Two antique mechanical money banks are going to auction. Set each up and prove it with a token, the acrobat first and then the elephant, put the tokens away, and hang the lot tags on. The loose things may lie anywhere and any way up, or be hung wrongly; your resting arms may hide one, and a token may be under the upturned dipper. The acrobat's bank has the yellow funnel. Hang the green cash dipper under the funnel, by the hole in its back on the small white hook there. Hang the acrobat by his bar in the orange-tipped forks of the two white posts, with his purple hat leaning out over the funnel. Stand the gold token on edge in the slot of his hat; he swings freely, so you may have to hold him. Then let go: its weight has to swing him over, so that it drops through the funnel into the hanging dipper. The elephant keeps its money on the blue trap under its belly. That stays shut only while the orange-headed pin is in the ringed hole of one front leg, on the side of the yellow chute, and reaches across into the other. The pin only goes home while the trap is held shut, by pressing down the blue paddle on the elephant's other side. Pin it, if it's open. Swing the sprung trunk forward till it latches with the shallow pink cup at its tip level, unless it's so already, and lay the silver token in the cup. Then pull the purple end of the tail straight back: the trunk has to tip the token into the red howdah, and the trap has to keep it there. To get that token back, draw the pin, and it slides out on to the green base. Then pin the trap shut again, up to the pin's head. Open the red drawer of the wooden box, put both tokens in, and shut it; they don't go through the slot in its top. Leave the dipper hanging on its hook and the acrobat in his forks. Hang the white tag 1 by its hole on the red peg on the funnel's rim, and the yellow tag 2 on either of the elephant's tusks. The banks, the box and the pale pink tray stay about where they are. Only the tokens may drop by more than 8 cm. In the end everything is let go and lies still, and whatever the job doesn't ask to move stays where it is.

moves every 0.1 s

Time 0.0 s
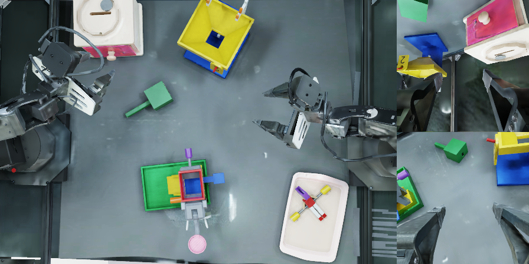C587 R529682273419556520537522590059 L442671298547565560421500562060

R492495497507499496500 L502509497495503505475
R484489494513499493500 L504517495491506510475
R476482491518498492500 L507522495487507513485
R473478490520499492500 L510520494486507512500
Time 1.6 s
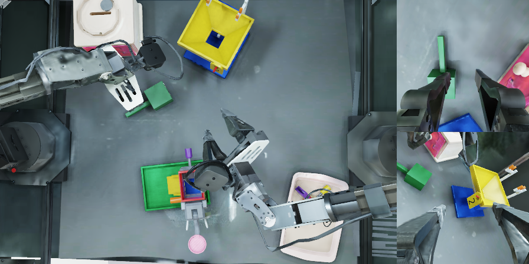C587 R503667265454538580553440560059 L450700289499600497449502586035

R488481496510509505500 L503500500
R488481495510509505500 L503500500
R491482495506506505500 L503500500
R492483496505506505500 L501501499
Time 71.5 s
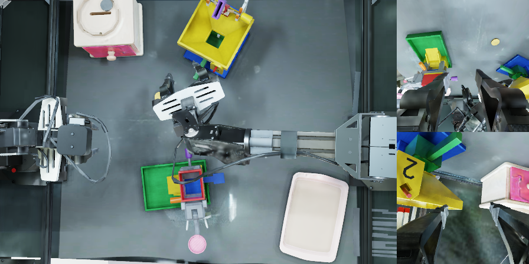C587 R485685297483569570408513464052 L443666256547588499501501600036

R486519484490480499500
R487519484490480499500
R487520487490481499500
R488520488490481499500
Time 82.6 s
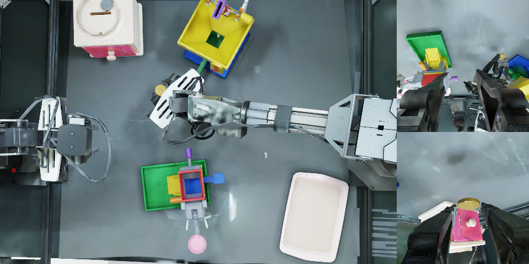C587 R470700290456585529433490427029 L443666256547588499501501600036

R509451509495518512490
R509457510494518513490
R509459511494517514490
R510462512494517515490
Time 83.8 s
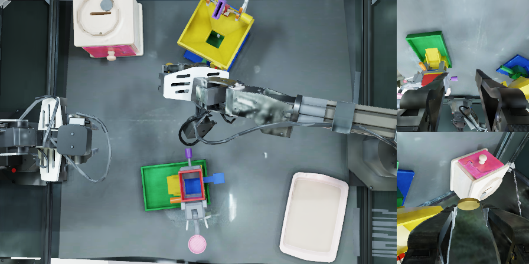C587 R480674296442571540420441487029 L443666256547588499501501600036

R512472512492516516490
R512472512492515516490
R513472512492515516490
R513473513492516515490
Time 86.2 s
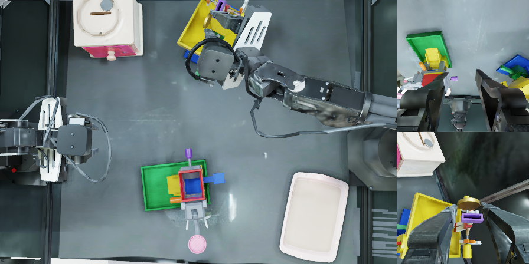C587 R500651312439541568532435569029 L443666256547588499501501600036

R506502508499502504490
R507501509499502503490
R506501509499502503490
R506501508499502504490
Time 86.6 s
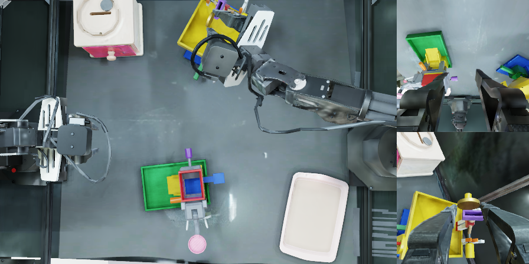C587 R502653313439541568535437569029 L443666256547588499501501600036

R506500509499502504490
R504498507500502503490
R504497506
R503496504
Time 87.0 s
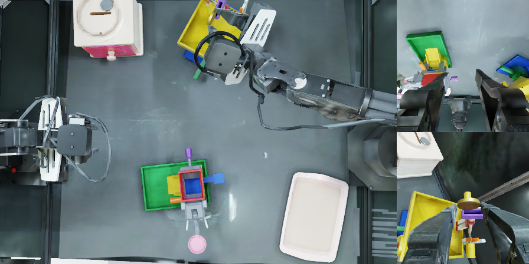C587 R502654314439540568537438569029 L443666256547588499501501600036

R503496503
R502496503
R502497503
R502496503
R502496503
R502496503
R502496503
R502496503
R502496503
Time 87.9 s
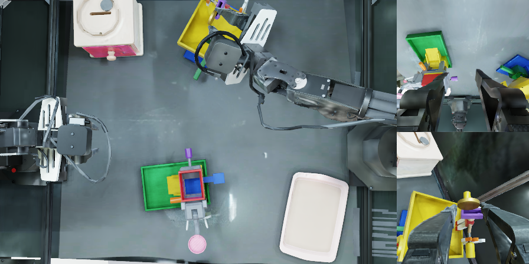C587 R502654315439540569538438569029 L443666256547588499501501600036

R502497503
R501498502
hold
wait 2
R501500503498500501490
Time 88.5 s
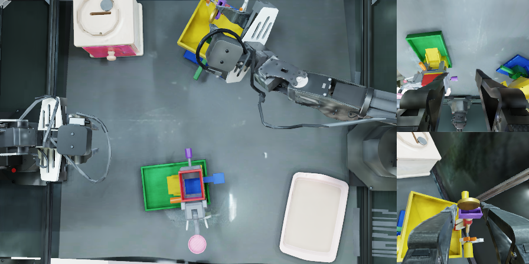C587 R503654315439539569538438569029 L443666256547588499501501600036

R502501504496499502490
R503503506495499502490
R503504506495499502490
R502504505496499501490
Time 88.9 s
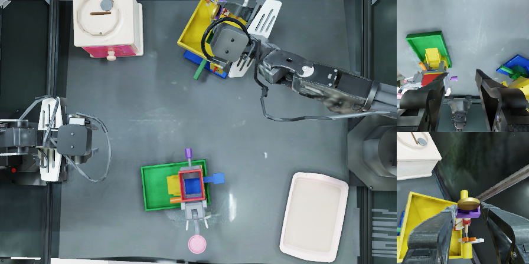C587 R504654318438541566540444572029 L443666256547588499501501600036

R501503502
hold
hold
R500501499
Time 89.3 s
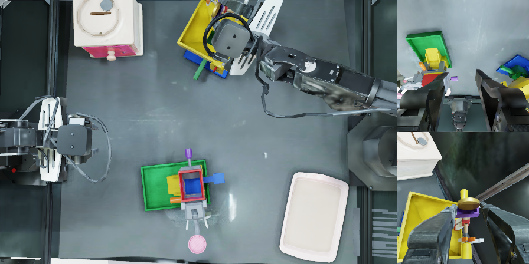C587 R504654318437542566540445573029 L443666256547588499501501600036

hold
R499501498
R500502499
R499502499
R499502498
R499502498
hold
R500502499
hold
hold
R499501499
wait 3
R500503501
R501505502
R501506502
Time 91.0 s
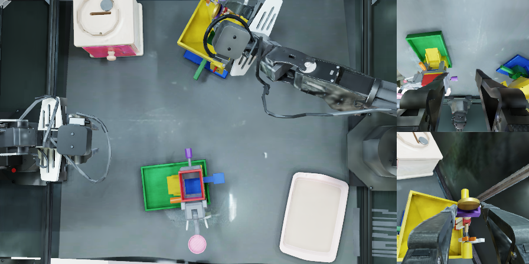C587 R504655318437542565539445573029 L443666256547588499501501600036

R502507503
R501505503
R500504502
R500503501
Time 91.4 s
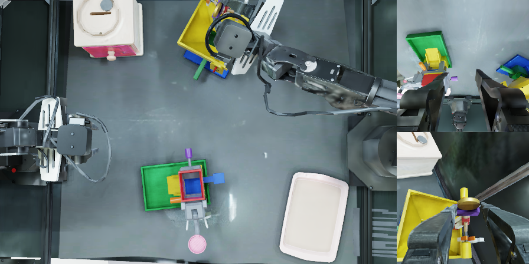C587 R505656319437542565539445573029 L443666256547588499501501600036

R500504500
R500504500
R499503501
R499503500
R499503500
R499503500
R499503500
R499503500
R499503500
R499503500
R499503500
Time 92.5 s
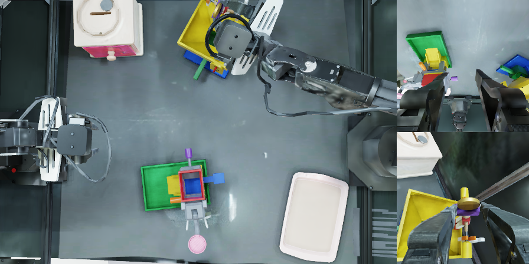C587 R505656319437542565539445573029 L443666256547588499501501600036

R500502501
R500502502
R500501501
R501501502
R501502503
R501503503
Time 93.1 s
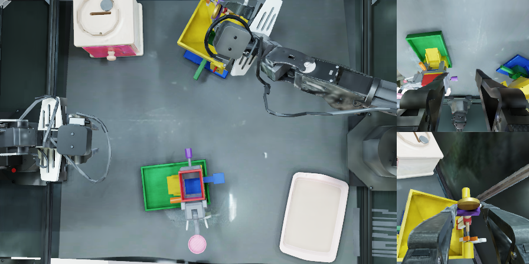C587 R504656318436542565539445574029 L443666256547588499501501600036

R502503504
R502502503
R503501503
R503500503
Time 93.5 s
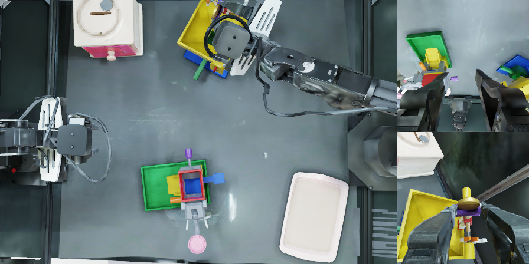C587 R504657318437542565539445574029 L443666256547588499501501600036

R503501503
R503500503
R503501503
R503501503
R503501503
R503501503
R503501503
R503501503
R502500502
R503500503
R503500503
R503500503500501500516
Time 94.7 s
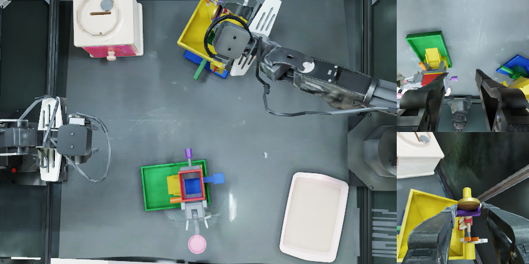C587 R504657318436542565539445574029 L443666256547588499501501600036

R502500502500500500516
R502499503500501500514
R502499501
hold
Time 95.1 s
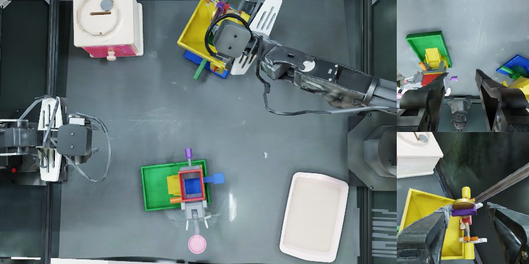C587 R504657319437542565539445574044 L443666256547588499501501600036

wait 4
R505492492
R509485485
R512477477
R510471468500498502500
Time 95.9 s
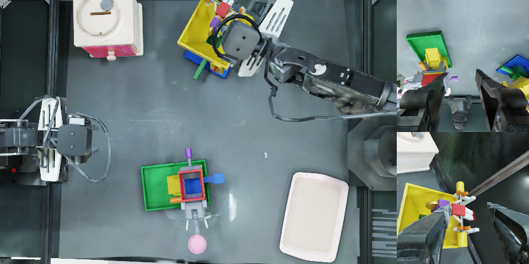C587 R509653316440543567541444572044 L443666256547588499501501600036

R508472465500497502500
R507475467500497502500
R503484477499498502500
R499491486
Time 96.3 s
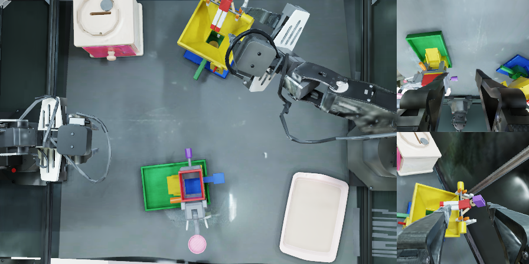C587 R513646309439542567541445573044 L443666256547588499501501600036

R496497491
R496497493
R495497493501497501500
R495497493501497501500
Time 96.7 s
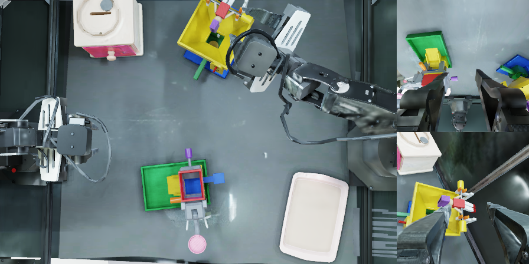C587 R513646309439543567541445572044 L443666256547588499501501600036

R494496492500497501500
R495496493500497501500
R494496492500497501500
R494495493500497502500
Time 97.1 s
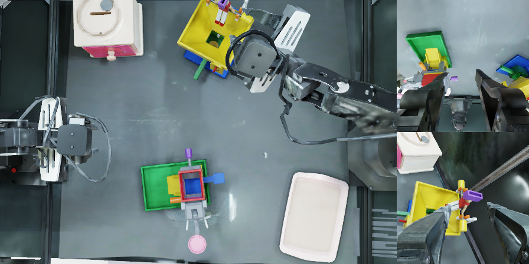C587 R513646309439543567540445573044 L443666256547588499501501600036

R494495493500497502500
R494495493501498502500
R495495494
R495496493
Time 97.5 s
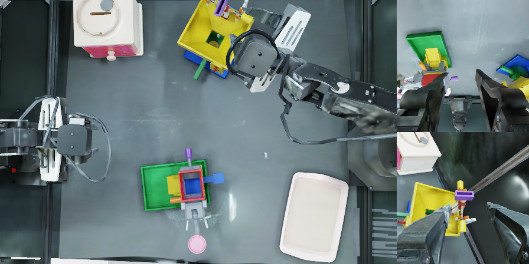C587 R513646309439542567541444572044 L443666256547588499501501600036

R495497493500497501500
R495497492500497501500
R495497493
R495496493
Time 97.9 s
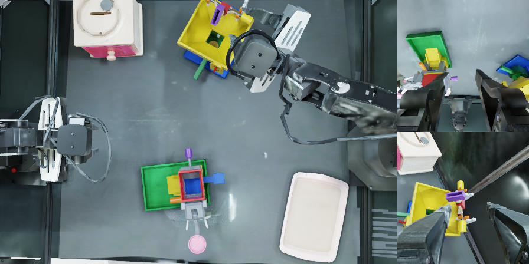C587 R513646309439542567541444572044 L443666256547588499501501600036

R494497493
R495497493
R495497493
R495497493
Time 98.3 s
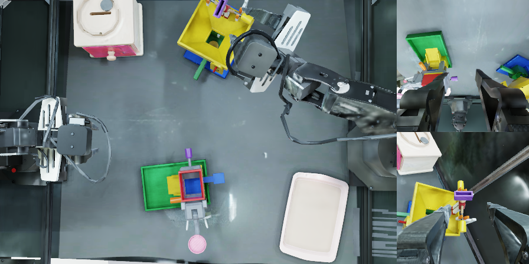C587 R513646309439542567541444572044 L443666256547588499501501600037

R495497493
R482505493501496500500 L499498515499496502500
R468512492502494498500 L498497530498491503500
R466513492502494498500 L498495533498490503500
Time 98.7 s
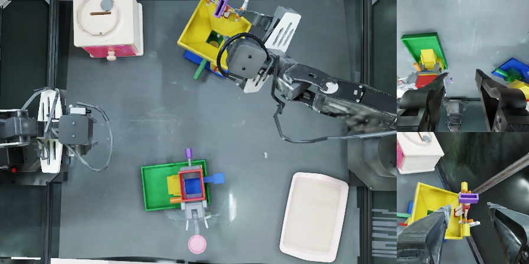C587 R509649309439543566538443573044 L442666261544590500496502600037

R462511491503493499500 L499494535498489504500
R459512491504493499500 L501493535498489505500
R455514491504493498500 L501492541498487505500
R454515490504493498500 L500494543498486504500
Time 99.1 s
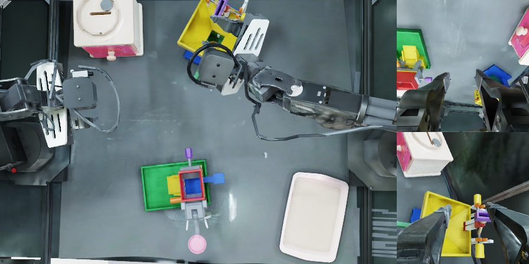C587 R498656309438543565532438572044 L442665274538592504482503598037

R454515490503492498500 L500495543498487504500
R455514490503492498500 L499495543498487505500
R455514490504493498500 L499496543498487505500
R454515490504493498500 L498497543498487504500
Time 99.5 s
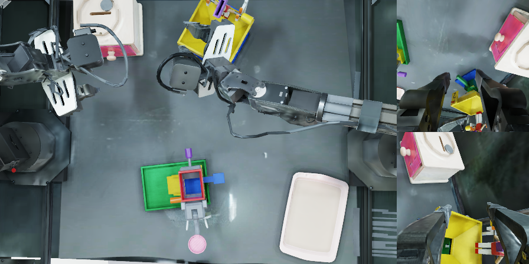C587 R485664309436544563525434571044 L441664288532595506466505594037

R454514488504493498500 L497498544498488504500
R455514490504493498500 L496501544499488504500
R455514489504492498500 L495502544499487504500
R455513489503492498500 L495503543499487504500
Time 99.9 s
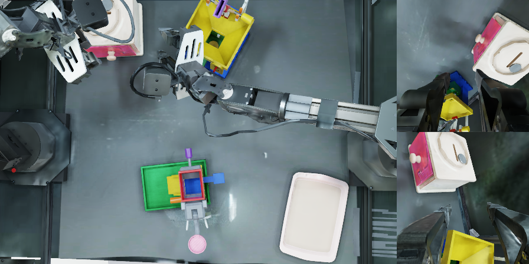C587 R472672309435545561517430569044 L440666303525597508452505588037

R458510488503493499500 L494505542498487504500
R460508488503494500500 L494507542498487504500
R462507487503494500500 L494508541499487504500
R473501488501495501500 L495508542499487504500
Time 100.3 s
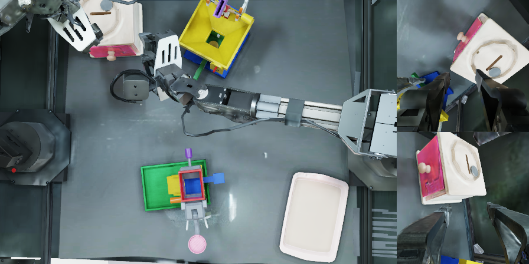C587 R462678309434546560510427567044 L438671317518598507439505579037

R484495489500497502500 L495508542499487504500
R490490489500497503500 L495508541499488504500
R491489489500497503500 L496509538500489503500
R491488489500497503500 L497509533500490502500
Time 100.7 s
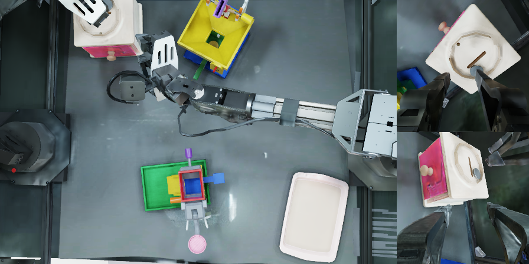C587 R460679308434546559510427568044 L437676330511599506429504570037

R492490489500497502500 L497507527501492502500
R492489489500497503500 L497504523501493501500
R492490489500498503500 L498499514502496500500
R492490489500498503500 L499499509502497500500
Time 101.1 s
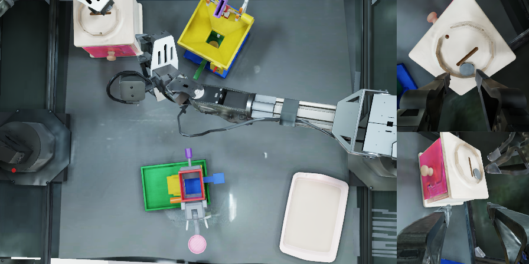C587 R460679308434546559510427567044 L437680336508599506425502566037

R492489489500498503500 L499501507
R492489489500497503500 L499502506
R492489489500497503500 L499502505
R492489489500498503500 L499502504
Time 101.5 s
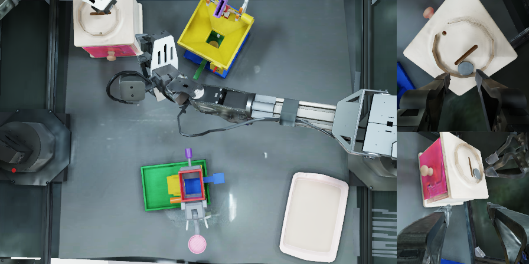C587 R460679308434546559510427567044 L438682337509599507424502565037

R492489489500498503500 L498504503
R492489489500498503500 L497505502
R492490488500497503500 L496503501
R492490489500497503500 L496499501
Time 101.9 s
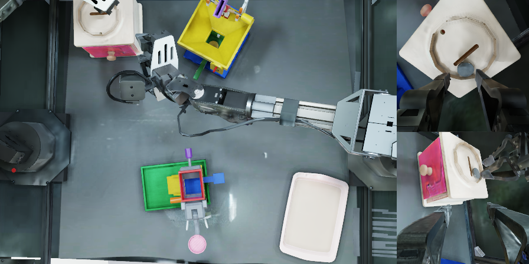C587 R460679309434546560510427567044 L438685338509599507424502565037

R492490488500497503500 L496497501
R492491489500498503500 L496497500
R492490489500498503500 L496497500
R492491488500498503500 L496497500
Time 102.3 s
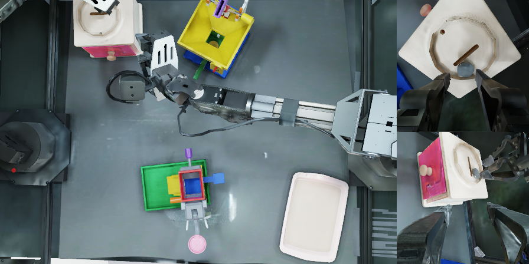C587 R460679309434546560510426567044 L438685338509599507424502565037

R492490488499497503500 L496496500
R492490488499497503500 L496496500
R492490488500497503500 L496496500
R493489490500498503500 L496496500
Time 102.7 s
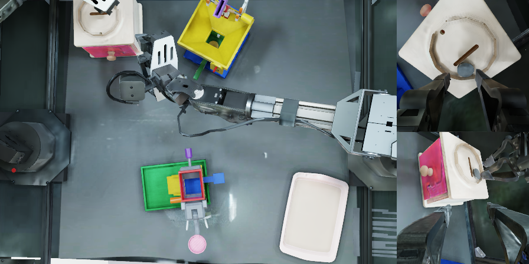C587 R460679308434546559510427567044 L438685338509599507424502565037

R493490490500498502500 L496496500
R493490490500498502500 L496496500
R492489489500497503500 L496496500
R492489488500497503500 L496496500
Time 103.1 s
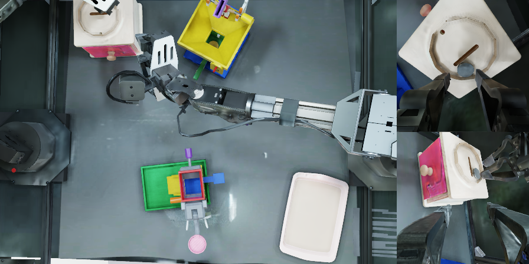C587 R460679309434546559510427567044 L438685338509599507424502565037

R492490489500497503500 L496496500
R493490490500498503500 L496496500
R493490490500498503500 L496496500
R493490489500498503500 L496499502
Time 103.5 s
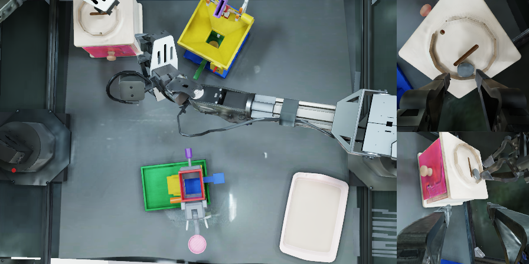C587 R460679309434546560510426567044 L438685338509599507424502565037

R493490488500498503500 L497501504
R493491489500498503500 L497502504
R493491489500497503500 L497502503
R493491489499497502500 L497502502
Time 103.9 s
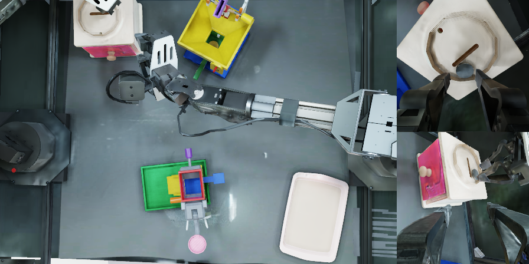C587 R460679309434545560510426567044 L439687339509599507424502565037

R493492489499497502500 L496501501
R493491488500498502500 L496499501
R493490490500498503500 L496497500
R493490490500498503500 L496497500
